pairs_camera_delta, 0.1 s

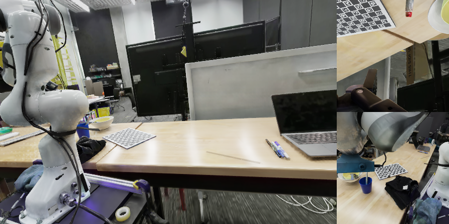R -593 -71 1069, 74 51 43, -41 -16 90, 88. Camera 367, -12 -96 -23

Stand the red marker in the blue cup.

position x=+1 y=+0 z=+2 rotation rx=+0.1 ry=+0.0 rz=+0.1 grip=-1
